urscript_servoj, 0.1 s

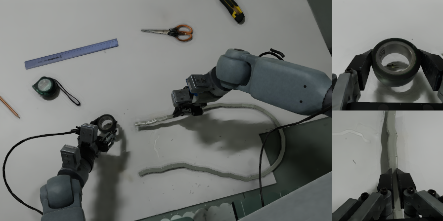R joints -35 57 -30 64 5 -11 -44, 427 -106 38, 9 50 -86, 98 -18 0, 6. L joints 58 -74 -12 -57 -8 0 31, 496 91 43, 60 -59 -54, -62 -77 15, 57. Camera 121 72 1194, 27 -13 -95, -44 -90 0
servoj([-0.6161, 0.9942, -0.5279, 1.1132, 0.0842, -0.2001, -0.7612]) # right
rq_move(239) # right
servoj([1.0162, -1.2938, -0.2147, -0.9972, -0.1371, 0.0037, 0.5487]) # left
rq_move(111) # left

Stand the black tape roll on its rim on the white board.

rq_move(255) # right
servoj([1.0471, -1.2739, -0.2230, -1.0859, -0.2655, 0.1509, 0.5135]) # left
rq_move(140) # left
